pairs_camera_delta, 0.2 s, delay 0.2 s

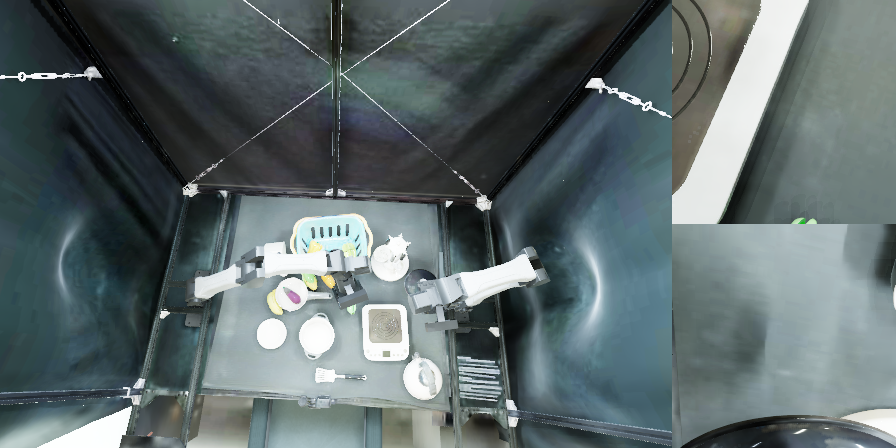R 293 197 1221, -2 20 98, -99 12 -5, 23. L 51 267 1301, 26 84 48, -94 34 -8, 47. Camera 1331, 0 -39 -92

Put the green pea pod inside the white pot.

R: position x=+0 y=+0 z=+0 grip=-23 | L: position x=+2 y=+6 z=+9 rotation rx=+0.7 ry=-0.5 rz=-0.7 grip=-1
